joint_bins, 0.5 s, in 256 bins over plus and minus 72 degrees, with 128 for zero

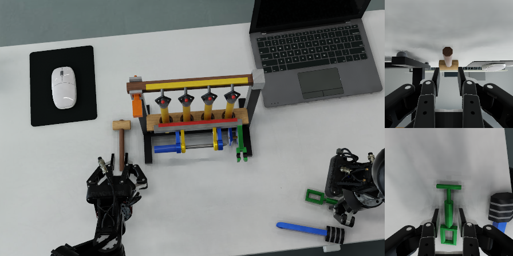R joints 84 -11 -90 75 -73 -22 17, 304 -301 16, 6 16 -99, -94 35 0, 31. L joints -32 11 -3 -62 105 25 38, 446 193 36, 87 -5 -50, 6 100 1, 29. Camera 93 54 1212, 33 -3 -94, -9 -100 0

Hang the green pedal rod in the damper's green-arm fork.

128 128 128 128 128 128 128 0 128 128 128 128 128 128 128 86
